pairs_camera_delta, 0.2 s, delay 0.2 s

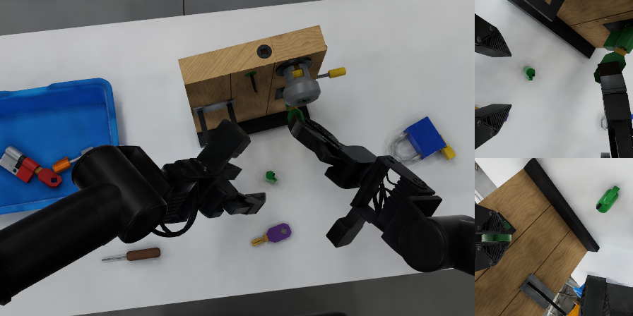R 110 -62 1067, -62 -57 54, -68 4 -73, 8. L 19 52 1081, 49 1 87, 65 66 -37, 61. Camera 1178, 0 -22 -98

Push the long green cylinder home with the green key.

R: position x=-2 y=-5 z=+0 rotation rx=+0.1 ry=+0.0 rz=+0.1 grip=-8 | L: position x=+0 y=+0 z=+0 grip=+1
